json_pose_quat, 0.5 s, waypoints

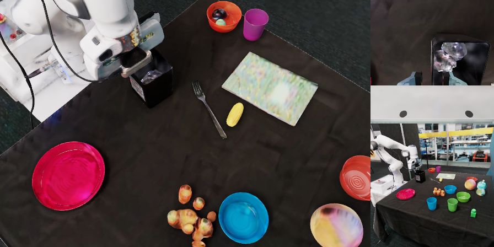R 326 -7 164, 1 3 -100, 13 99 3, 31. Camera 749 -270 775, -31 34 -89, 74 67 0
{"arm": {"position": [0.326, -0.007, 0.164], "rotation": [0.003, 0.066, 0.998, 0.017], "gripper": 0.031}}

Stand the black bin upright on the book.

{"arm": {"position": [0.325, -0.005, 0.119], "rotation": [-0.001, 0.080, 0.997, 0.015], "gripper": 0.030}}
